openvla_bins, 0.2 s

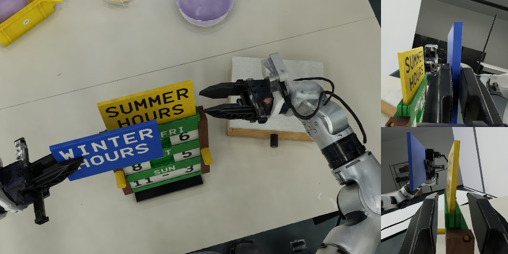R 29 -38 701, -93 6 -36, -25 -83 51, 29. L -155 42 612, 88 -42 -21, 26 82 -51, 6. Camera 939, 0 -31 -95

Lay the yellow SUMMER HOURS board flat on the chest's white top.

125 128 127 128 128 128 92 128 128 128 128 128 128 0
